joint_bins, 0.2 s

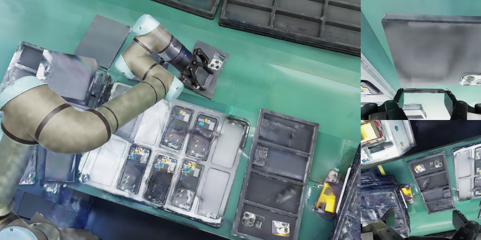R joints 45 -127 110 -94 -71 -42, 374 -327 422, 47 0 -88, -2 100 -1, 88. L joints 85 -40 78 -144 -137 69, 768 143 48, 13 -73 -67, 98 18 -1, 64. Camera 295 -78 1383, 22 15 -96, 58 -82 0

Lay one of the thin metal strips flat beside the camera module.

128 128 128 128 128 128 255 128 129 127 128 128 128 157
